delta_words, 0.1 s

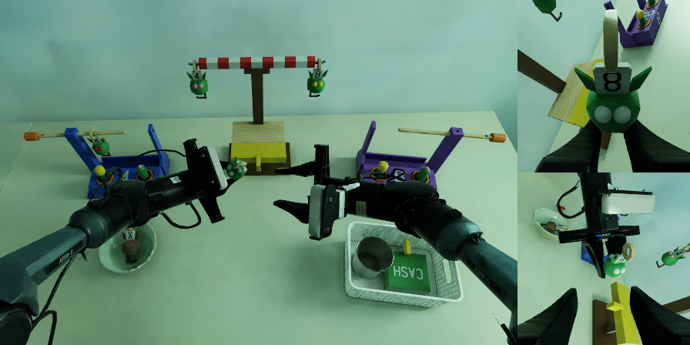R 34 523 322, -87 33 36, 4 -69 72, 53. L -68 574 391, 66 47 58, 33 51 -79, 23. Camera 766, -1 83 56, 100 2 0

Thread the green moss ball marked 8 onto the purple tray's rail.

R right 1 down 3 tipnear 1 open 1 L right 20 near 12 tipaway 5 cw 10 tipleft 1 close 11
